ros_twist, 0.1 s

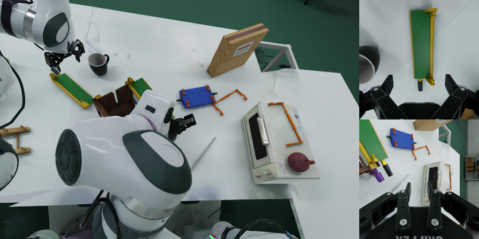R 363 -99 398, 46 -59 -66, 8 -71 70, 36. L 708 352 183, 2 17 -98, -75 66 10, 87. Camera 150 11 868, 43 -18 -89, -2 -98 19

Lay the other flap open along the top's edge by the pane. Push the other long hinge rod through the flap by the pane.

right_twist: {linear: {x: 0.015, y: -0.118, z: 0.057}, angular: {x: 0.34, y: -0.01, z: -0.23}}
right_gripper: {position: 0.036}
left_twist: {linear: {x: 0.018, y: 0.033, z: -0.112}, angular: {x: 0.14, y: -0.16, z: 0.05}}
left_gripper: {position: 0.087}
